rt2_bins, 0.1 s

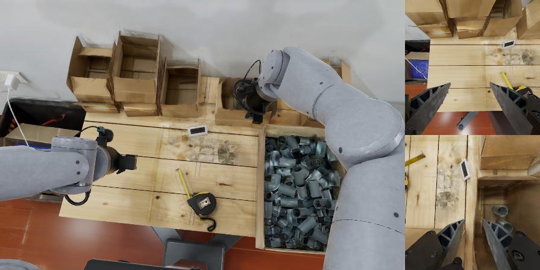R 506 -126 111, -2 24 -97, 100 3 -1, 32. L 291 216 186, 31 0 -95, 1 -100 0, 78. Camera 105 -31 942, 35 4 -94, 11 -99 0

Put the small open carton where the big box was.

0 127 130 122 128 128 128 148 128 128 128 128 128 128 0
